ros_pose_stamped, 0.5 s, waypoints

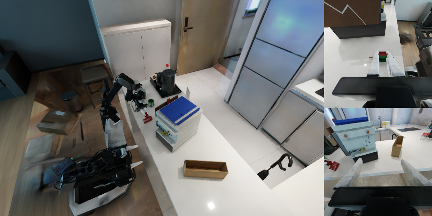R 126 -338 195, 100 0 -6, 0 -100 -10, 101. L 300 80 79, 20 -94 -26, -98 -21 -1, 22. Camera 87 -825 1055, 27 66 -70, 93 -38 0
right_pose: {position: {x: 0.1259, y: -0.3378, z: 0.1948}, orientation: {x: -0.727, y: 0.034, z: -0.685, w: 0.034}}
right_gripper: {position: 0.1010}
left_pose: {position: {x: 0.3001, y: 0.0803, z: 0.0789}, orientation: {x: 0.616, y: -0.502, z: 0.475, w: 0.379}}
left_gripper: {position: 0.0218}

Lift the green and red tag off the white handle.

left_pose: {position: {x: 0.2920, y: 0.1199, z: 0.0471}, orientation: {x: 0.648, y: -0.525, z: 0.431, w: 0.346}}
left_gripper: {position: 0.0000}
